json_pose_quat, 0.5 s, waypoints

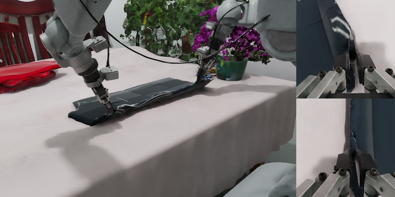R 371 -81 68, 24 25 -94, 97 -5 24, 9. L 380 378 48, 8 -46 -88, -95 24 -21, 9. Camera -318 837 381, 70 -63 -33, -67 -74 0
{"right": {"position": [0.371, -0.081, 0.068], "rotation": [0.006, -0.702, -0.690, -0.177], "gripper": 0.009}, "left": {"position": [0.380, 0.378, 0.048], "rotation": [0.106, 0.578, -0.780, 0.216], "gripper": 0.009}}

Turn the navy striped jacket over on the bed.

{"right": {"position": [0.351, -0.082, 0.070], "rotation": [0.006, -0.700, -0.692, -0.176], "gripper": 0.048}, "left": {"position": [0.359, 0.381, 0.046], "rotation": [0.080, 0.583, -0.787, 0.185], "gripper": 0.049}}
